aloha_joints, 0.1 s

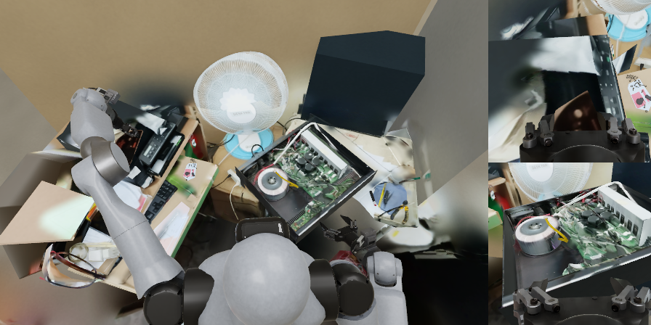R joints -117 73 71 135 25 -32 -38, 293 -326 135, 78 23 -58, 26 -97 -4, 90. L joints 126 62 -31 -38 -108 27 59, 689 450 246, 28 -16 -95, -53 -85 -1, 61. Camera -103 39 1257, 52 -4 -85, -8 -100 -1
[2.196, 1.078, -0.539, -0.661, -1.880, 0.475, 1.026, 0.68, -2.047, 1.276, 1.240, 2.363, 0.429, -0.567, -0.668, 1.00]

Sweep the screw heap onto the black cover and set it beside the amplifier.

[2.122, 1.093, -0.543, -0.792, -1.901, 0.490, 0.942, 0.57, -1.966, 1.233, 1.162, 2.398, 0.415, -0.681, -0.589, 1.00]
